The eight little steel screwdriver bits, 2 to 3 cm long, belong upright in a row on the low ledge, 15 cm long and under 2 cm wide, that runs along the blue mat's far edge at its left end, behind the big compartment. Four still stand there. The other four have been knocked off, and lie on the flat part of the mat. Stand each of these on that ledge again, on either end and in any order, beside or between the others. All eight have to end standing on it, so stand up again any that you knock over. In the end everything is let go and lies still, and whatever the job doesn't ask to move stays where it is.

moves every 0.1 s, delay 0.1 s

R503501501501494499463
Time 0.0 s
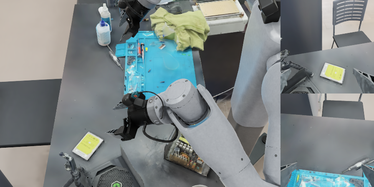C551 R477700482444583496492500600082e565672538 L475700385422560518521498598083e573693320

R506502501502489498463
R513504507505478496476
R520506512507469495495e534409521
R515500518507478497500e528422515
R525500521508469495500e533418508
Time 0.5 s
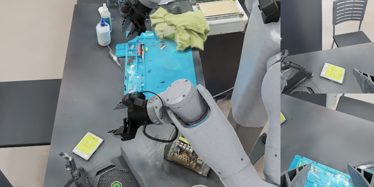C551 R481703479450585485465496594046e569661542 L475700385422560518521498598083e573693320

R536504526510458492500e536433506
R548507530512447490500e535445504
R560511537515439487500e532454502
R572517542519432483500e527459500
R583523548524425480500e520463497
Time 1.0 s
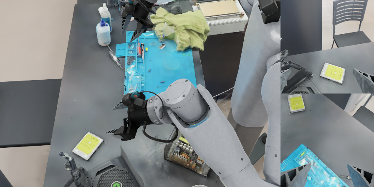C551 R484701477455585471433489573046e574644543 L475700385422560518521498598083e573693320

R588526553528421479500e510463494
R589528559532420478500e501463490
R578526561531433480500e497467490
R560519557527450484500e495473490
R528506536516476491500e497484493
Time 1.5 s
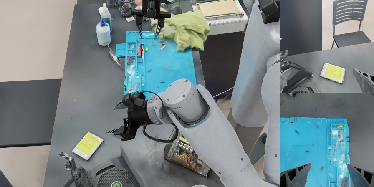C551 R506708485496596471400494496046e576634541 L475700385422560518521498598083e573693320

R504499510505495498500
hold
hold
hold
R500505497498498499466
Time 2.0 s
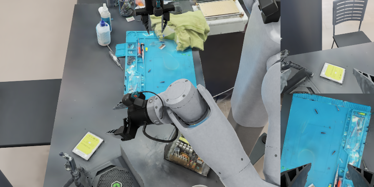C551 R510709491503598479401500483046e574631540 L475700385422560518521498598083e573693320

R500509492496496498466
R499520481491492496479
R498529473487488494500
R499542467486487492500
R499550462487487492500
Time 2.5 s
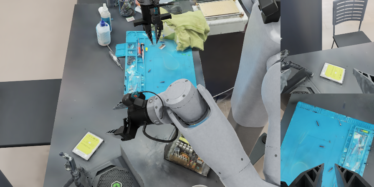C551 R509717482512593466405501469013e566633537 L475700385422560518521498598083e573693320

R502555460487486492500
R502555459486486492500
R502556461486486491500
R502557462487486491500
R504553468489488493500
